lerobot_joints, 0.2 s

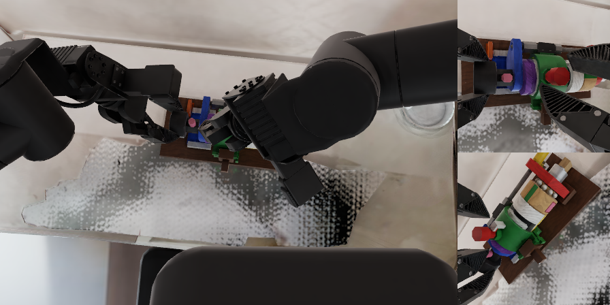R joints -98 -22 116 -115 45 -21 50, 338 69 135, 26 26 -93, -68 74 2, 44. L joints 157 122 134 -120 -1 39 -62, 346 155 68, -2 -47 -88, -100 4 0, 44. Camera 135 36 855, 21 2 -98, 9 -100 0
{"right_j1.pos": -98.0, "right_j2.pos": -21.6, "right_j3.pos": 115.9, "right_j4.pos": -114.9, "right_j5.pos": 45.3, "right_j6.pos": -20.9, "right_j7.pos": 50.5, "right_grip.pos": 40, "left_j1.pos": 157.2, "left_j2.pos": 122.4, "left_j3.pos": 134.5, "left_j4.pos": -120.4, "left_j5.pos": -0.9, "left_j6.pos": 38.6, "left_j7.pos": -62.1, "left_grip.pos": 40}

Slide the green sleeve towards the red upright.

{"right_j1.pos": -100.8, "right_j2.pos": -20.4, "right_j3.pos": 116.6, "right_j4.pos": -111.7, "right_j5.pos": 50.2, "right_j6.pos": -29.3, "right_j7.pos": 41.9, "right_grip.pos": 41, "left_j1.pos": 157.2, "left_j2.pos": 122.4, "left_j3.pos": 134.5, "left_j4.pos": -120.4, "left_j5.pos": -0.9, "left_j6.pos": 38.6, "left_j7.pos": -62.1, "left_grip.pos": 0}
